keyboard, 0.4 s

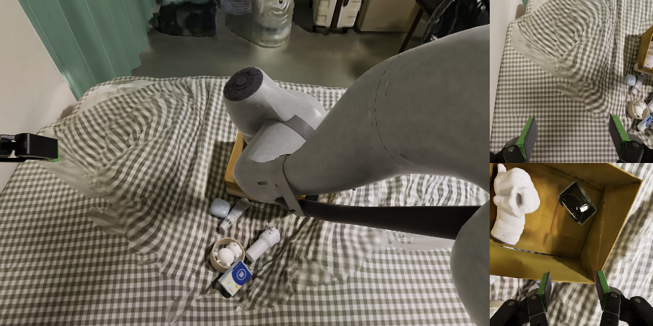R 97 681 434, 29 94 14, 95 -31 8, 59. L -332 408 286, -2 87 50, 100 0 5, 88. Camera 834, 0 83 55, 100 0 0

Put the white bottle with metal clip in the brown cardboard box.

R> a40 f20 s87 e29 j9
